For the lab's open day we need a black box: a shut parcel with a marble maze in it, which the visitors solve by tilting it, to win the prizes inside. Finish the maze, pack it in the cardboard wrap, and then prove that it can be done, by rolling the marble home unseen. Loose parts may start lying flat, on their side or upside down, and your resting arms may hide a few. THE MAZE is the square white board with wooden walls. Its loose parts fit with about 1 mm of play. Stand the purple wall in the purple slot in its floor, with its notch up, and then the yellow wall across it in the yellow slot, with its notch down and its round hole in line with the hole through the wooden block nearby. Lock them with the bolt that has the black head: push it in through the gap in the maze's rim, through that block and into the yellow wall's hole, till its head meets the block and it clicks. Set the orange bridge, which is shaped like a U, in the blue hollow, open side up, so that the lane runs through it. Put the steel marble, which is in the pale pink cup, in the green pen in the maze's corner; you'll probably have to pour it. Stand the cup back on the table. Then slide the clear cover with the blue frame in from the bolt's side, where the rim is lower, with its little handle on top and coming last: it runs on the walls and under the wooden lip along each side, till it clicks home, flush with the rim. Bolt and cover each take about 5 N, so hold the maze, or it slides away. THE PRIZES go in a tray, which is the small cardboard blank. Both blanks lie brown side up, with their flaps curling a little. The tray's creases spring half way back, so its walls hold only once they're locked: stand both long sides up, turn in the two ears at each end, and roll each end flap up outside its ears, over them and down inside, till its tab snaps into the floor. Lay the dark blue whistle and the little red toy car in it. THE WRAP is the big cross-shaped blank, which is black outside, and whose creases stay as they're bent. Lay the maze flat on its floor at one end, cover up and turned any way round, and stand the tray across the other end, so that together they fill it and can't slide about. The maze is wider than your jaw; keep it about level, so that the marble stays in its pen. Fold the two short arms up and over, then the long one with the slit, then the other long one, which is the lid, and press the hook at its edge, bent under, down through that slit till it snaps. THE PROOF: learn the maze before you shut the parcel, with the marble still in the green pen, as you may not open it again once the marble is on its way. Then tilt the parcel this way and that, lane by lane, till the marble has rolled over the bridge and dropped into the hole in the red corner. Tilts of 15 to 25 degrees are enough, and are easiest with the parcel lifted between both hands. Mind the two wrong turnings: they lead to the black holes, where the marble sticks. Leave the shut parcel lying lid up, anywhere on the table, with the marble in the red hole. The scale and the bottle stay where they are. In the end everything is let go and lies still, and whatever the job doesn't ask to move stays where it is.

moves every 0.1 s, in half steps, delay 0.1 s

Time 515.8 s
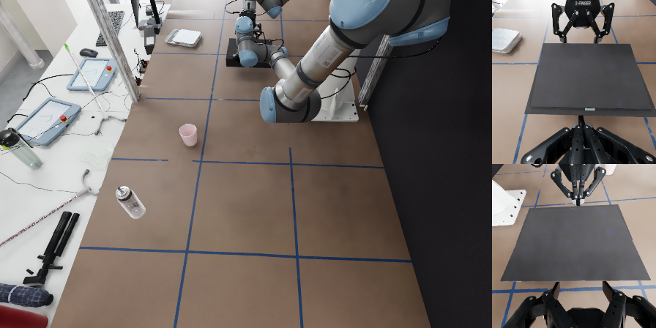C555 R501737622498591459400501507087 L497734573502591541600500495000

R500530490 L506528510
R500530490 L504526510
R500532490 L506528510
R502532490 L506526510
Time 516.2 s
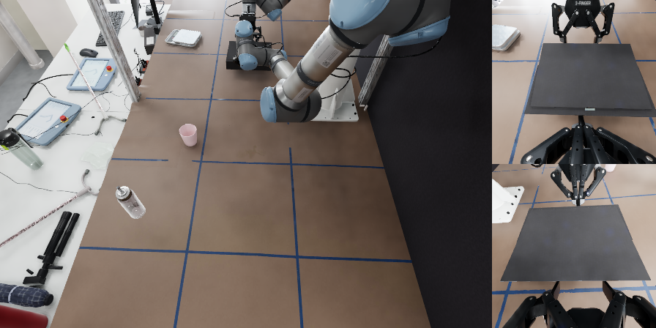C555 R501741622498591459400501507087 L497738573502591541600500495000

R502524490 L506520510
R502522490 L506518510
R502520490 L506516510
R500520490 L504516510
